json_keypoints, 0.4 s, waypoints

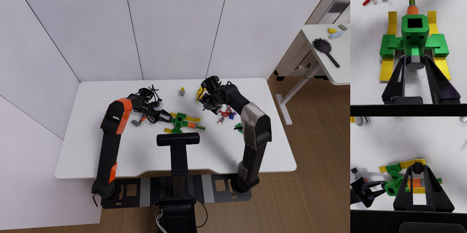R 349 -169 124, 36 12 -93, -58 -75 -32, 17. L 331 18 44, -28 -88 -38, -95 31 -1, 29. Camera -144 24 921, 49 -3 -87, -5 -100 1
{"right": {"points": [305.8, -183.3, 235.0, 359.7, -155.3, 129.8, 338.1, -183.0, 117.9]}, "left": {"points": [365.0, 124.4, 89.1, 307.9, 25.9, 43.7, 354.5, 11.0, 44.0]}}

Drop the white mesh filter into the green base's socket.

{"right": {"points": [289.5, -120.0, 241.0, 337.1, -98.9, 132.4, 333.4, -118.2, 128.9]}, "left": {"points": [364.9, 124.2, 89.4, 310.7, 25.0, 43.8, 351.7, 11.8, 44.2]}}
